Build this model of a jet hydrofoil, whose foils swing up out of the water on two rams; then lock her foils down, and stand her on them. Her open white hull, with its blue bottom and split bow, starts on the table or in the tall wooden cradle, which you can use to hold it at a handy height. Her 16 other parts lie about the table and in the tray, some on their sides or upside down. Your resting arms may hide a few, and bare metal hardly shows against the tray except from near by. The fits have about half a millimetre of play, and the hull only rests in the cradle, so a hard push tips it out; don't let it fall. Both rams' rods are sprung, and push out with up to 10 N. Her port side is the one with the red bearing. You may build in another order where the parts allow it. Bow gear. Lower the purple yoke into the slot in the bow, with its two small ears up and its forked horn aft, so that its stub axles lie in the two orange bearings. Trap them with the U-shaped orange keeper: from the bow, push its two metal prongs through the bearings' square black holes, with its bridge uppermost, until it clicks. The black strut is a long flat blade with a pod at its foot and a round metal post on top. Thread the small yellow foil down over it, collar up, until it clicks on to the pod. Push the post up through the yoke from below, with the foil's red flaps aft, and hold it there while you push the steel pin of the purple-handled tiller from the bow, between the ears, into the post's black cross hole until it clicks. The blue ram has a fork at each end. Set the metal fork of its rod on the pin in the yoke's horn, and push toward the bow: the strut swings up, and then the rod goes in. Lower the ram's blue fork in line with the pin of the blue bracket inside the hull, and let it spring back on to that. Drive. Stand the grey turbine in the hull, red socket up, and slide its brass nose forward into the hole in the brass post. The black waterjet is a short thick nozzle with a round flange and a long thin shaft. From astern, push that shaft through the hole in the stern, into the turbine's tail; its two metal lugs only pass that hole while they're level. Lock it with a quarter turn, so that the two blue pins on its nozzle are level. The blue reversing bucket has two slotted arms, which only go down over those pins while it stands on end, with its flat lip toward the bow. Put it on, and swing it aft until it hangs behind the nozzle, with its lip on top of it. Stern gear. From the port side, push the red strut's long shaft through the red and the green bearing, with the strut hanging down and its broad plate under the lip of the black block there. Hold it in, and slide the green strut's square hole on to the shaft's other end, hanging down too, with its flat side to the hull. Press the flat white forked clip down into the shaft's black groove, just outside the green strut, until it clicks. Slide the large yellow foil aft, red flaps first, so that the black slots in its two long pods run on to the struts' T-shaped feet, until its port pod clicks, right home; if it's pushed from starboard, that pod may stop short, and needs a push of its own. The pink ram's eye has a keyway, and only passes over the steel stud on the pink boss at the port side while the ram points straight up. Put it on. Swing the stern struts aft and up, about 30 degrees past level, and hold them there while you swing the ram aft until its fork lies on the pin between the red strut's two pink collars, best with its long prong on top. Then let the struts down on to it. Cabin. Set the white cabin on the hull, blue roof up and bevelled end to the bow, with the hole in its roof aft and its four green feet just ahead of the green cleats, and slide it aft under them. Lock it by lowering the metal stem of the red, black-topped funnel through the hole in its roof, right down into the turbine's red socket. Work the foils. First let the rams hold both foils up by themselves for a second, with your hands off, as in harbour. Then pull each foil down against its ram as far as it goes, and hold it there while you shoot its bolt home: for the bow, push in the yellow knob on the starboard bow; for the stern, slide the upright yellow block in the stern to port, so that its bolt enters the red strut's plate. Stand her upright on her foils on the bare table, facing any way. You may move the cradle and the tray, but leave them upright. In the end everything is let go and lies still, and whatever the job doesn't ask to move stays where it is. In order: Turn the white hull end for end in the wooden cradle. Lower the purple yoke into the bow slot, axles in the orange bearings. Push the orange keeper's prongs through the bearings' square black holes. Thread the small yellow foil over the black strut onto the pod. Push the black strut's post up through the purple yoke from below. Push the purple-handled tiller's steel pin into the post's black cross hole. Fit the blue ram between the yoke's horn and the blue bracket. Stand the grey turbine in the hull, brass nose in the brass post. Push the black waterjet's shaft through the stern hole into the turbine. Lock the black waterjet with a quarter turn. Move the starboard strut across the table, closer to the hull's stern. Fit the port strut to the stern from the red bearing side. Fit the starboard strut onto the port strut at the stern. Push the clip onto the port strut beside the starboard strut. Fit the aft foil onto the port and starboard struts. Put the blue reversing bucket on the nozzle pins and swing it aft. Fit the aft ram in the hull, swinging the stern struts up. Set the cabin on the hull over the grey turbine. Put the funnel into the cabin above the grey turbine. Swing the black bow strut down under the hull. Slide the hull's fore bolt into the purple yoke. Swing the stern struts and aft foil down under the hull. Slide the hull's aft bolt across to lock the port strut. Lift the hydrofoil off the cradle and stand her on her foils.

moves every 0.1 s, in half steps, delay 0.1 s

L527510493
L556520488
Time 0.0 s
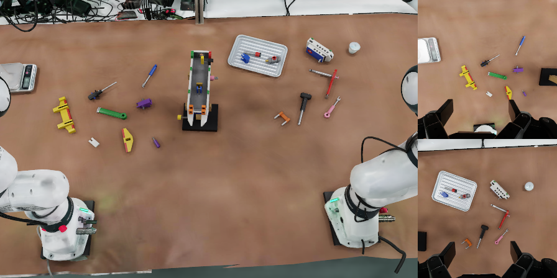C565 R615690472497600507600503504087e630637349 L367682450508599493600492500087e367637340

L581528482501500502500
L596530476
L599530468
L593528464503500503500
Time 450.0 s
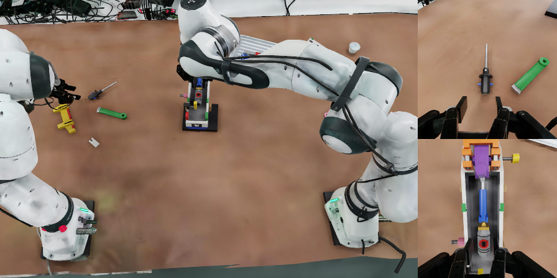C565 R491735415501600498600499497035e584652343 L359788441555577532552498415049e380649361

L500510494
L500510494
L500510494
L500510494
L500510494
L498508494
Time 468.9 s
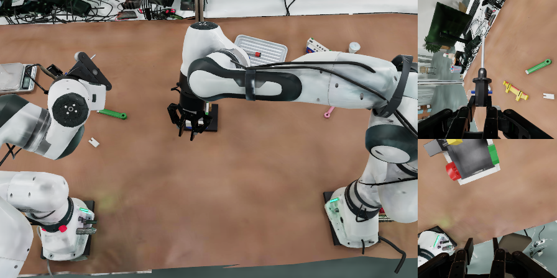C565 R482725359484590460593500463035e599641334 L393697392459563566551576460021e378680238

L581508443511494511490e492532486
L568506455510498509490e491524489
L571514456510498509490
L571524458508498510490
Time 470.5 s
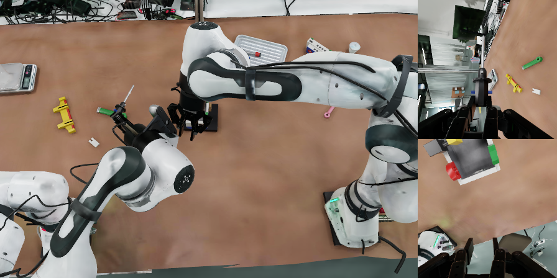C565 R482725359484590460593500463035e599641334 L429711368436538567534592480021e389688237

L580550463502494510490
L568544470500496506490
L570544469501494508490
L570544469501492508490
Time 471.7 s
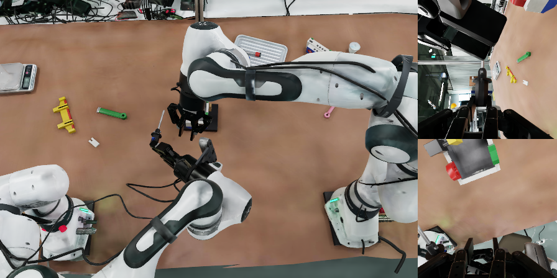C565 R482725359484590460593500463035e599641334 L457726352424522561519597488021e412694245

L577550466508492514490e572562540
L564544476507494512490e559552534
L567548475507494512490
L569546474508494514490
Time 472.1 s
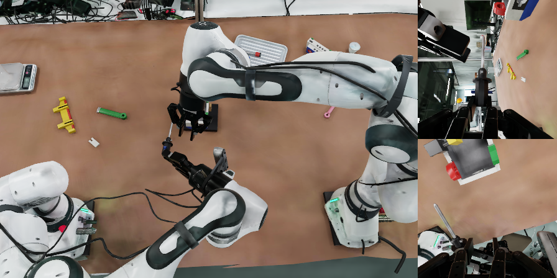C565 R482725359484590460593500463035e599641334 L466731347421517559515599492021e421699250

L578548468509494516490
L566542477508496514490
L571546478509496516490e566558566
L567546479509496516490e567558574
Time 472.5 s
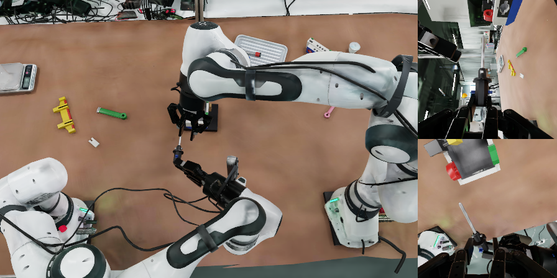C565 R482725359484590460593500463035e599641334 L474736341418511556510599495021e429704257

L566544477509496516490
L560536484505498513490
L550534501505500511490
L539532516505500511490
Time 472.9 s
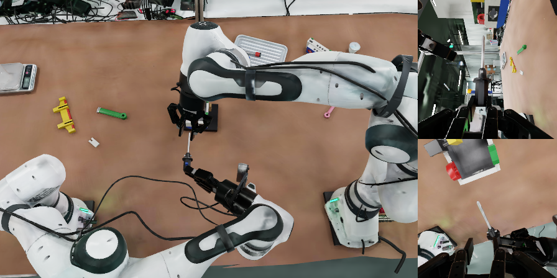C565 R482725359484590460593500463035e599641334 L482740337415506553505600497021e437709267

L531532522505502511490e534532557
L525532524504502509490e530524553
L518528517501502508490
L512522514
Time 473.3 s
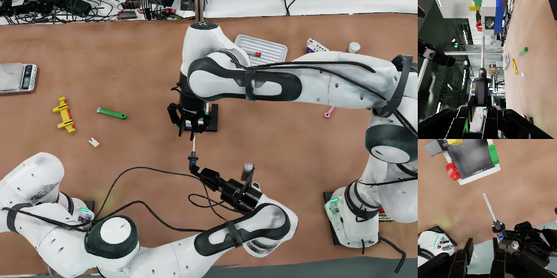C565 R482725359484590460593500463035e599641334 L486743339415501552502600500021e441713274

L509514516
L508514519
L506516519e507494517
L506518519e507492517
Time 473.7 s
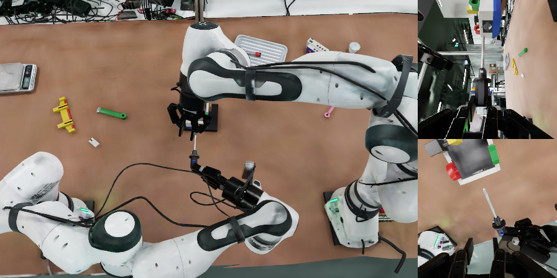C565 R482725359484590460593500463035e599641334 L487744341415500552501600501021e443713277

L504520516
L505518511
L506514509
L507512506
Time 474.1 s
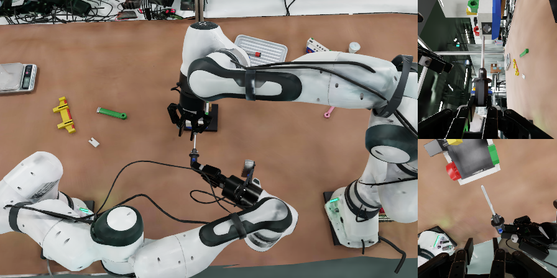C565 R482725359484590460593500463035e599641334 L487745343414499552500600501021e444712278

L507514506
L507514506
L505514507
L505514507
L505514507
L505514507
L505514507
L505516507
L505514507
L505510507
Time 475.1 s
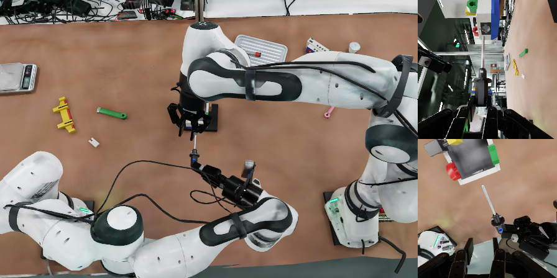C565 R482725359484590460593500463035e599641334 L487745343415500552500600501021e444712278

L506506509
L506506509
L505506507
L505506507
L504506505
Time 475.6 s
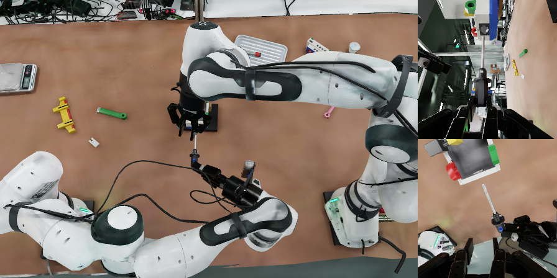C565 R482725359484590460593500463035e599641334 L487746343415500552500600500021e444712278

L504504505
L504504505
L504504505
L503504503
L503504503
L502504504
L502502504
hold
L500502504
L499500507
L497500508500500500490
L496500510
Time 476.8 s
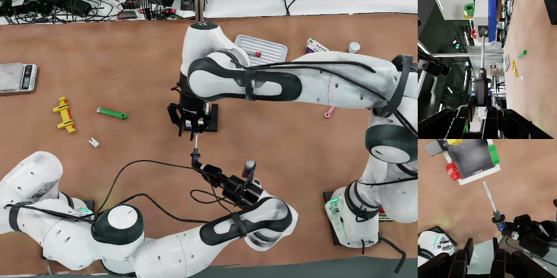C565 R482725359484590460593500463035e599641334 L487746344415500553500600500021e444712279

L496500510
L496500510
L495500509e499484498
L495498504e499484498
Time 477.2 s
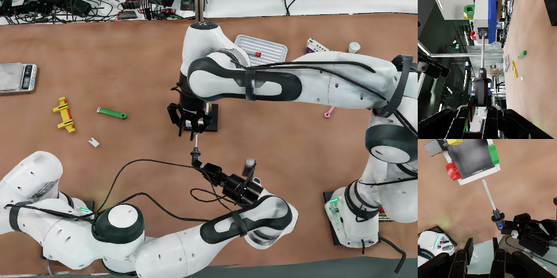C565 R482725359484590460593500463035e599641334 L487746345415500553500600500021e444712279

L494500502
L494500500
L494500500
L494502500
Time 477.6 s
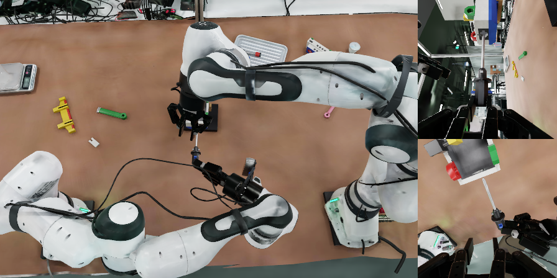C565 R482725359484590460593500463035e599641334 L488746345415500553500600500021e444711280

L494502500
L494502500
L494502500
L494502500
L494502500
L494500502
L496500502
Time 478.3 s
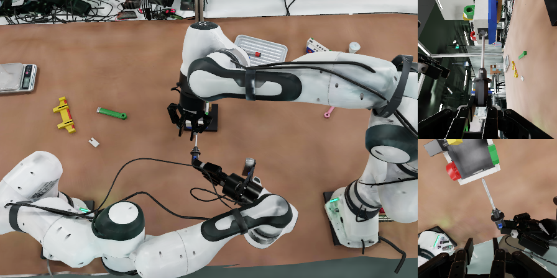C565 R482725359484590460593500463035e599641334 L487746345415500553500600500021e444711280

hold
hold
hold
hold
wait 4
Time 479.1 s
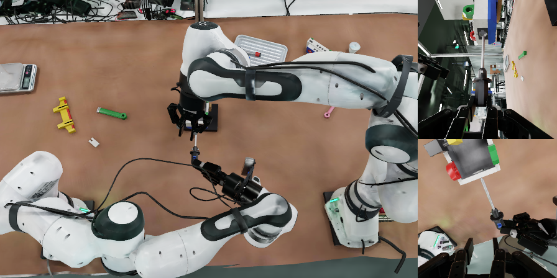C565 R482725359484590460593500463035e599641334 L487746345415500553500600500021e444711280

hold
L499498503
L500498504
L500498506
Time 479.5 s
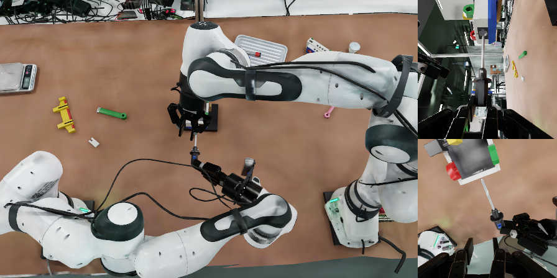C565 R482725359484590460593500463035e599641334 L487746345415500553500600500021e444711279

L501500508
L501500508
L501500508
L502498510
